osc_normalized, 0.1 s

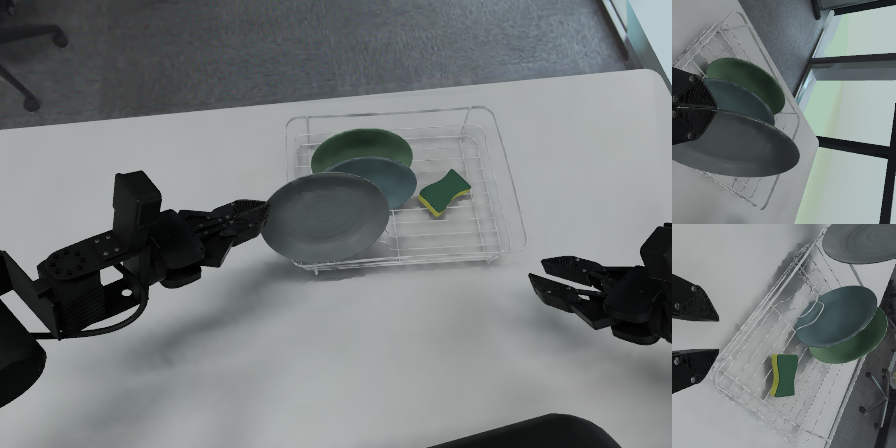R 313 -286 191, 58 40 -71, 57 -82 0, 27. L 436 106 256, 46 -77 -43, -84 -54 6, 2. Camera 153 44 819, 41 -6 -91, -15 -99 0

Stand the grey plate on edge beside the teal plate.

[0.000, 0.000, 0.000, 0.000, 0.000, 0.000, 0.48, 0.036, -0.086, -0.010, 0.005, -0.068, -0.023, 1.00]
